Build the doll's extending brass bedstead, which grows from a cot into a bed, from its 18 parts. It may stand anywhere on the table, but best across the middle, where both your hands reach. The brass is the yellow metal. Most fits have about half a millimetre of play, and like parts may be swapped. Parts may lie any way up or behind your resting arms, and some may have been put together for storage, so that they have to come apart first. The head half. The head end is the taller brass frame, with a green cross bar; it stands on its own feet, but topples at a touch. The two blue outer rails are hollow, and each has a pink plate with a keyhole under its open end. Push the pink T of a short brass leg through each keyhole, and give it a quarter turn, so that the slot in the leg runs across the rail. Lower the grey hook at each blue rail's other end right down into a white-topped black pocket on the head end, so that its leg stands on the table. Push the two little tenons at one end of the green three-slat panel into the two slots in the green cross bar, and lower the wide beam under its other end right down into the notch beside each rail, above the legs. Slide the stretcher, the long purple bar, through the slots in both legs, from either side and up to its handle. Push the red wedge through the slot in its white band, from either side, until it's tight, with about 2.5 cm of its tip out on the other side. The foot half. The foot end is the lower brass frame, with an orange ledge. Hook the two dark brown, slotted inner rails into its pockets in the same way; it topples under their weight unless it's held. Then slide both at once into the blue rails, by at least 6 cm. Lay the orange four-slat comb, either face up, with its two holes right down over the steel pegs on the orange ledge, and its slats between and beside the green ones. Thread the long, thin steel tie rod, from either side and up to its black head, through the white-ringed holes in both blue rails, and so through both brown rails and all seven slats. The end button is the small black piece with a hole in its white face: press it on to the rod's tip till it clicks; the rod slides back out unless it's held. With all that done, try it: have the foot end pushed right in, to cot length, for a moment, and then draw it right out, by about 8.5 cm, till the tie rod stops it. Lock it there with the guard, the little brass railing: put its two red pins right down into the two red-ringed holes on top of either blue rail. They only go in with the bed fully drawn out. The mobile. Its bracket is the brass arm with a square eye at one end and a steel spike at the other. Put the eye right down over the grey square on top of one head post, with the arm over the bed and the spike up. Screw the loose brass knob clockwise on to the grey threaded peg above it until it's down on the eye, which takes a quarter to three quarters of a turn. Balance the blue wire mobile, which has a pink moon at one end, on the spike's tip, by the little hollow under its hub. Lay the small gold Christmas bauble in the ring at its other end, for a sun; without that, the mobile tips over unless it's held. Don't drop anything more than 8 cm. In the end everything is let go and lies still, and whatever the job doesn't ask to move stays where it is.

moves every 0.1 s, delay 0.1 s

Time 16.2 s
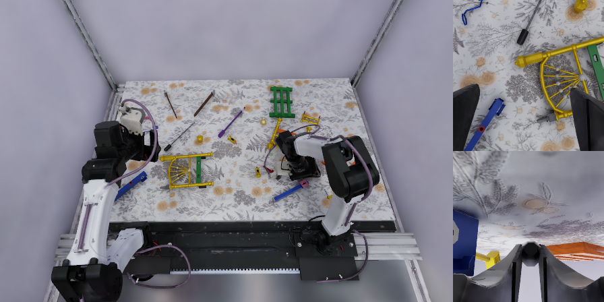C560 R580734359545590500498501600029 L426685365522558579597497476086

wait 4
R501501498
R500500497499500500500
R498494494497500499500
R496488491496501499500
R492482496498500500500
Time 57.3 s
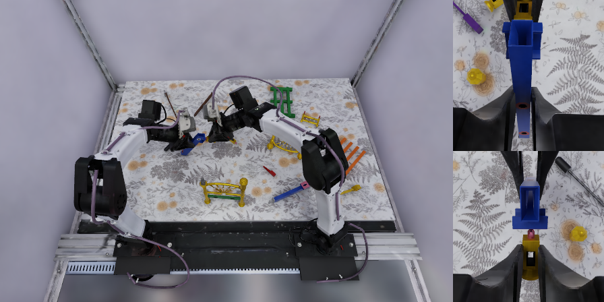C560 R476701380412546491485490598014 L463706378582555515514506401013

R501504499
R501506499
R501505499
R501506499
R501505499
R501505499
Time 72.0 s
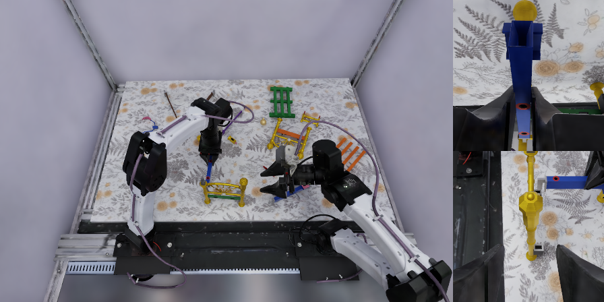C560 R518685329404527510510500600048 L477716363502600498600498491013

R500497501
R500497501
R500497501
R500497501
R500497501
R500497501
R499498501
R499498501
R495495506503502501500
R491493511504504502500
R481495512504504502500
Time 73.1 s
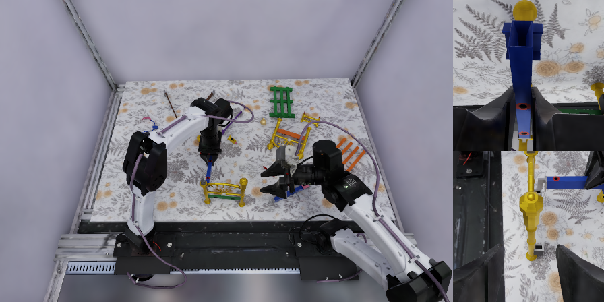C560 R517683330404525511511498599048 L477716363502600497600498491013

R475499510503503502500
R475502509
R479507510500503500500
R483509510499504500500
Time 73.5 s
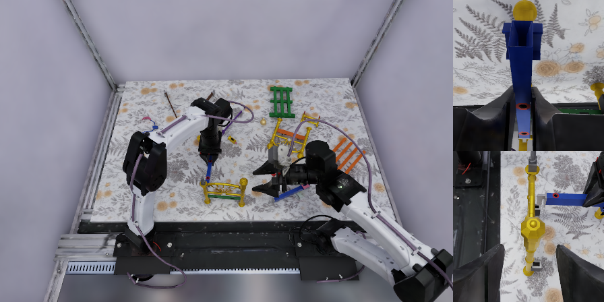C560 R511683330403524509509496600048 L477716363502600497600498491013

R485510508499503499500
R488508505
R490510504499502500500
R491510503
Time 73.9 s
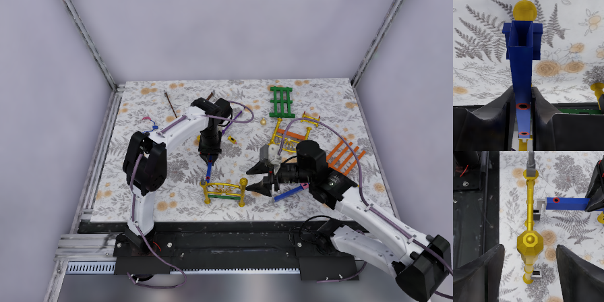C560 R506684330404525509509497600048 L477716363502600497600498491013

R491512502498501499500
R492514501
R494513502
R496511502
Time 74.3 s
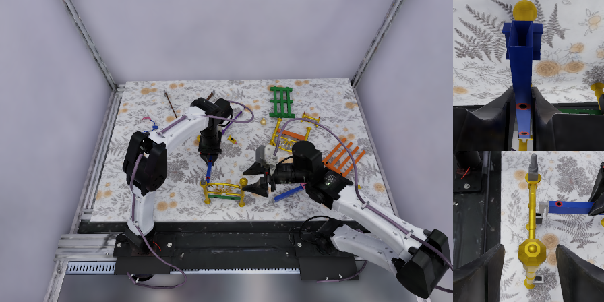C560 R504685330404525508508498600048 L477716363502600497600498491013

R498510502
R498510502
R499511502
R499511502
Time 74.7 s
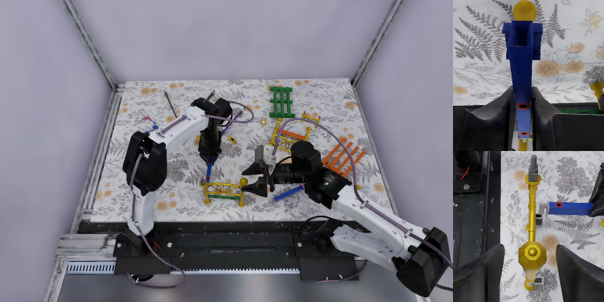C560 R504685330404525508508498600048 L477716363502600497600498491013

R499510501
R499505501
hold
hold
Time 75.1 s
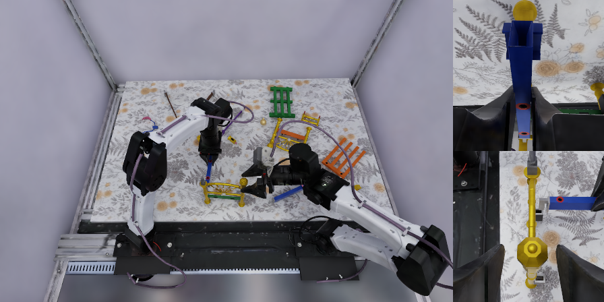C560 R504687330404526509510499600048 L477716363502600497600498491013

hold
hold
R500500500500499500460
R500500500500499500460
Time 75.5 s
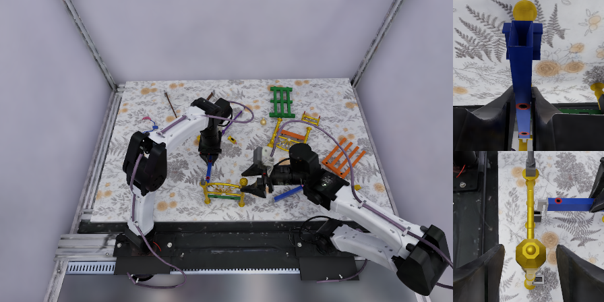C560 R504687331404526510510499600039 L477716363502600497600498491013

R500500500500499500461
R500500500500499500476
R500500499500499500475
R500500499500499500475
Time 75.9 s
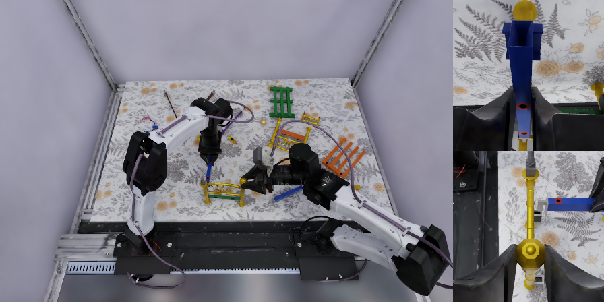C560 R504687331404526509509498600025 L477716363502600497600498491013

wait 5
L499500501500499499490
L499501501
L496502500501498499490
L494504498500497499490
L493505496
L492506493
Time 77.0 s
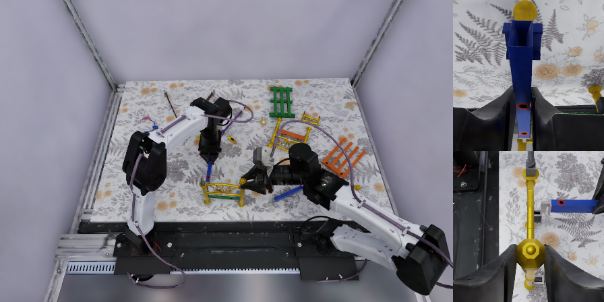C560 R504687330404526509509498600025 L477717365503600499600497492013

L493503492
L495500493
L495498494
L496497494
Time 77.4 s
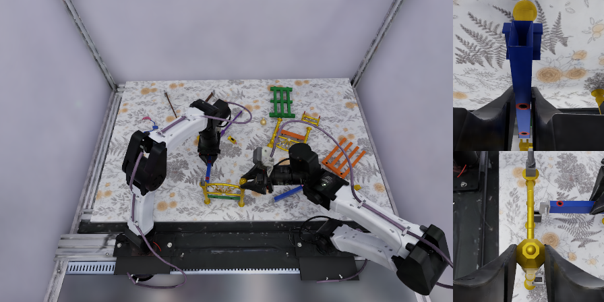C560 R504687330404526509509498600025 L477718364502600498600498493013

L495497494
L496497494
L497496496
L499496498
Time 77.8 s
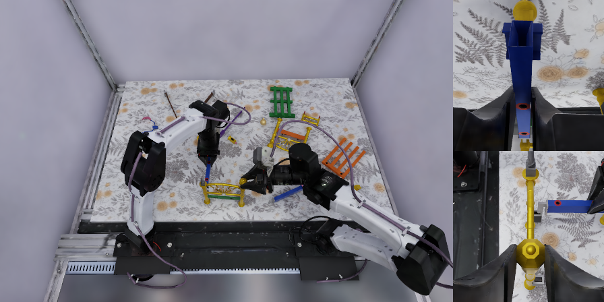C560 R504687330404526509509498600025 L476718363503600497600497494013

L500497500
hold
hold
hold
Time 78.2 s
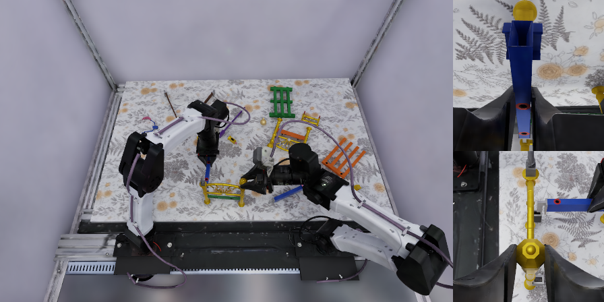C560 R504687330404526509509498600025 L476717363503600498600497494013

L500501499
L501502499
L501502498
L501502496
L501502497
L501501497
L502500499
L502500499
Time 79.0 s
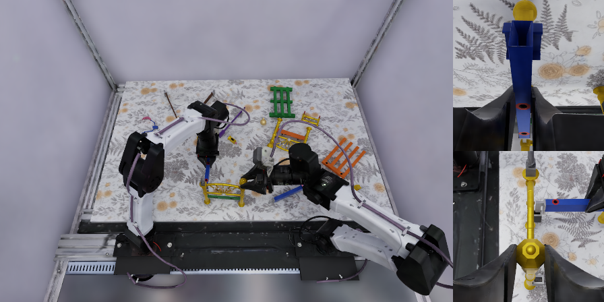C560 R504687330404526509509498600025 L475718362503600497600497495013

L502499499
L502499499
L502499499
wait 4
L500501500
hold
L501503500
L501505500
L501506500
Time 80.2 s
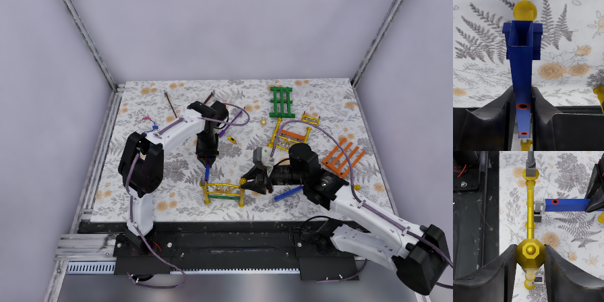C560 R504687330404526509509498600025 L475718362503600498600497495013

L501507500
L502506500
L502506500
L501505500
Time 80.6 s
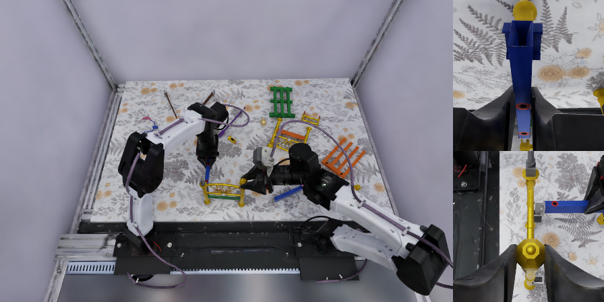C560 R504687330404526509509498600025 L475719362503600498600497495013

L501504500
L501503500
L501503500
L501503500
L501503500
L501502500
L501502500
L501502500
L501502501
L500502501
L500502500
L500502501
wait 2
L501503501
L500504501
L500507501
L500510501
L500512501
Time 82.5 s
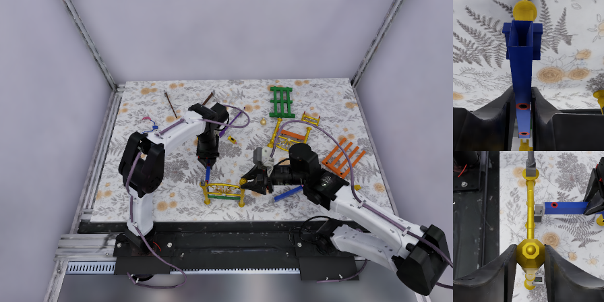C560 R504687330404526509509498600025 L476720362503600498600497495013

L500513501
L500513501
L500510501
L500508501
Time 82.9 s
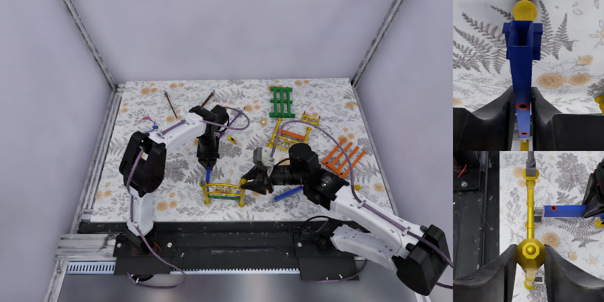C560 R504687330404526509509498600025 L476723362503600497600497494013

L500506501
L500505500
L500504500
L500504500
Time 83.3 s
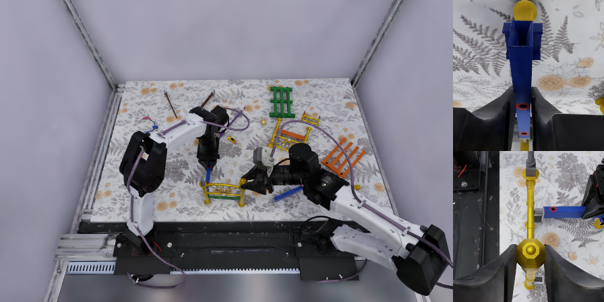C560 R504687330404526509509498600025 L476724362503600497600496494013

L500503500
L500502500
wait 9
L500501501
L499500501
R500500500500500500516
R500500500500500500516
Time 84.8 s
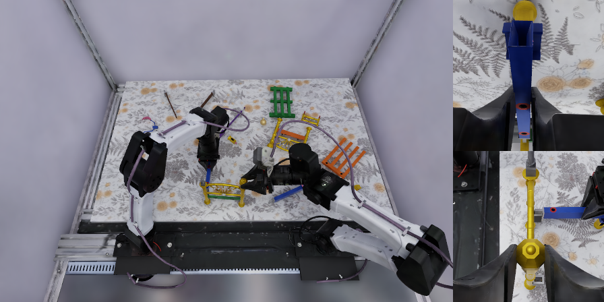C560 R504687330404526509509498600025 L476724362503600497600496494013

R500500500500500500515 L499500501500500500516
R499497503 L499500501500500500516
R499495505504501501500 L499500501500500500515
R499494505505501501500 L498497499
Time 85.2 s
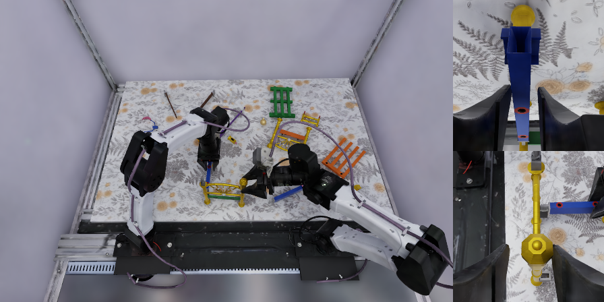C560 R504689329404528507508502600040 L476726363504600498600496494027

R498494504504501502500 L498495498
R498494504504501502500 L498495497
R499494505504501502500 L499495498
R501497503503500501500 L498495497
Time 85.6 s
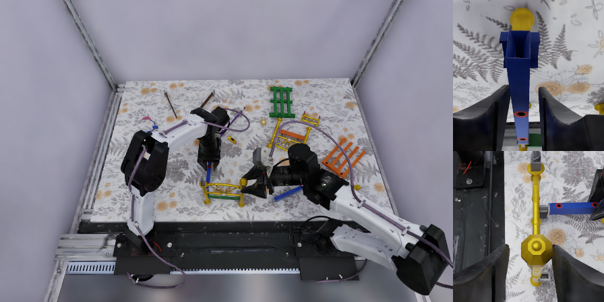C560 R504688329404527508508501600040 L476726363504600498600496494027

R502500500502499500500 L497494496499500501500
R510501495500497498500 L496488494498500502500
R519502491499496497500 L494482493497500502500
R534508491498496493500 L497474497499500501500
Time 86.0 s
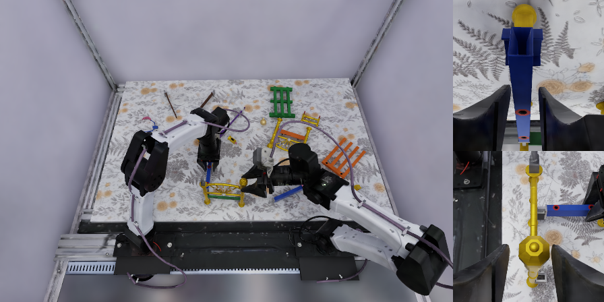C560 R505688330404528508508499600040 L475725361502600495600498494027

R545514490498496489500 L502468504502500498500
R559523500494504484500 L505471507504500497500
R568531507489512479500 L504477506504500497500
R577539508483519475500 L502482503503500498500
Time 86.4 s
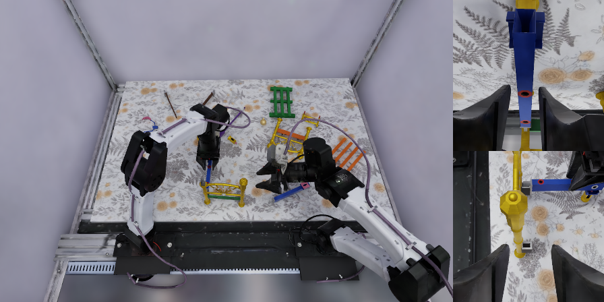C560 R521690336409537518518496598040 L476721362502600495600498494027

R580544504480523473500 L502483503503500498500
R580549493476523469500 L503484504504500498500
R580552485474523466500 L503484504504500497500
R576550475473516463500 L504484505504500497500
